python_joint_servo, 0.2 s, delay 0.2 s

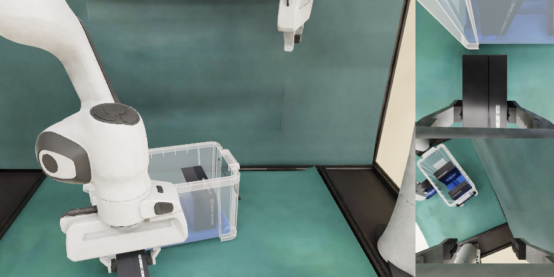R joints -14 -42 -14 -146 -10 105 33, 237 -234 411, 0 -1 -100, 92 -39 1, 78. L joints -6 10 -17 -158 13 167 -81, -82 95 86, 0 0 -100, 24 -97 0, 53. Camera -594 -30 563, 91 -2 -42, -2 -100 0
right.servo_j([-0.239, -0.739, -0.248, -2.556, -0.183, 1.825, 0.573])
right.gripper.move(0.078)
left.servo_j([-0.110, 0.169, -0.298, -2.760, 0.228, 2.919, -1.407])
left.gripper.move(0.053)

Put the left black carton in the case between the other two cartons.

left.servo_j([-0.090, -0.079, -0.386, -2.777, -0.064, 2.697, -1.199])
left.gripper.move(0.051)
